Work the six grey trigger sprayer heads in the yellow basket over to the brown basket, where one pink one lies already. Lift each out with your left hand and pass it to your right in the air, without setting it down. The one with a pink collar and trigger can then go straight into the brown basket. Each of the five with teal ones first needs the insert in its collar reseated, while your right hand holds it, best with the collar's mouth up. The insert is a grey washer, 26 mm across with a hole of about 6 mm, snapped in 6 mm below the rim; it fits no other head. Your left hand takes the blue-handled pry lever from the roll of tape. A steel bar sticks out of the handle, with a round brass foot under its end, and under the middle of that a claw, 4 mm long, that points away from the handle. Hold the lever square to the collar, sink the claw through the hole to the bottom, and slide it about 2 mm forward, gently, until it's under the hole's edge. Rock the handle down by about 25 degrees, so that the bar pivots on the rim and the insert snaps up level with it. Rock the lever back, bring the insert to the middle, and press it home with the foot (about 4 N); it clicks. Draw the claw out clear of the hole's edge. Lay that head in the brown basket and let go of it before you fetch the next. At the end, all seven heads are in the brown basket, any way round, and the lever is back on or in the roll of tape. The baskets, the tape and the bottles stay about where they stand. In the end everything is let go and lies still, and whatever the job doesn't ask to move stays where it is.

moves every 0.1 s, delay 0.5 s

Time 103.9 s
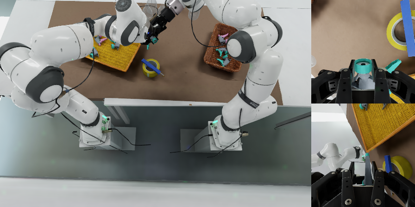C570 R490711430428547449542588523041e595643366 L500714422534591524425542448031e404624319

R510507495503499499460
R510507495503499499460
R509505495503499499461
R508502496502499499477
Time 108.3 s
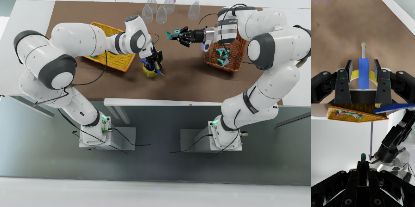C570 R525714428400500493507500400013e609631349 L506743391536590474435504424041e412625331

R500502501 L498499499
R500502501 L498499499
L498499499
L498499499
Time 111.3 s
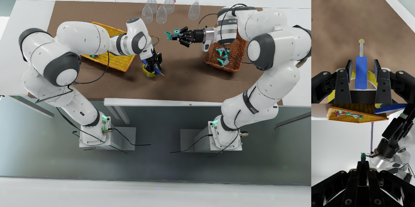C570 R525714428400500494506500400013e609630349 L505749391534590471436499423041e414626334

L498498498500501500481
L498490498500501500481
L498481499
L500460504
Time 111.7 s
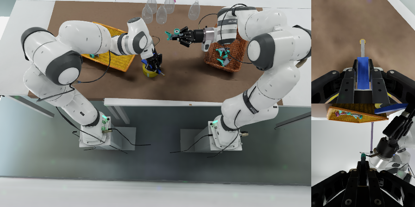C570 R525714428400500494506500400013e609630349 L506749391534589471436499423020e415626336

L501441508
L501424515501500500490
L500415521
L500412525502499502490
L501414528501499502490
L504419535501499502490
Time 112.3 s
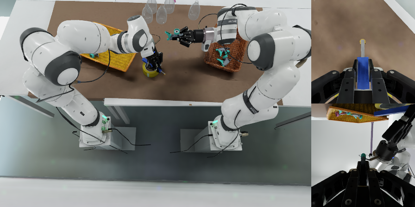C570 R525714428400500494506500400013e609630349 L507744392535589470436500424020e414626334

L506425541
L511441555501499503490
L517456567500499504490
L521481574500499505490
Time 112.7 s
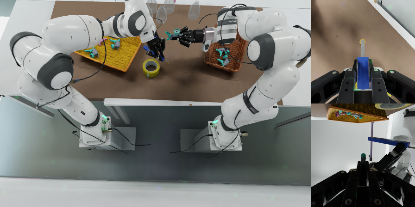C570 R525714428400500494506500400013e609630349 L510719398539587471435503424020e410625330

L524500577499499506490
L521514565498499506490
L517521553498499506490
L509520534499499506490
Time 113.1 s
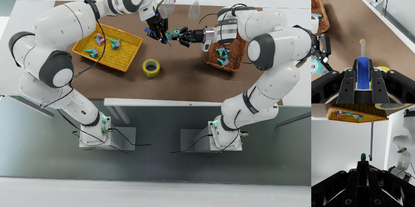C570 R525714428400500494506500400013e609630349 L513694409542586472435508425020e411626333

L502517519500499506490
L496509509501499506490
L493503504501499505490
L492500502501499505490
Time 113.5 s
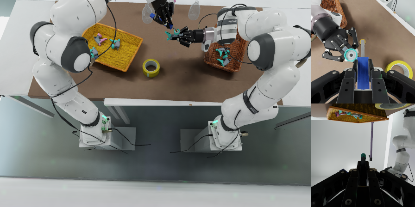C570 R525714428400500494506500400013e609630349 L521691428543586472435508425020e420631348

L492501502501499505490
L492501502501499505490
L492502502501499505490
L494501501501499504490
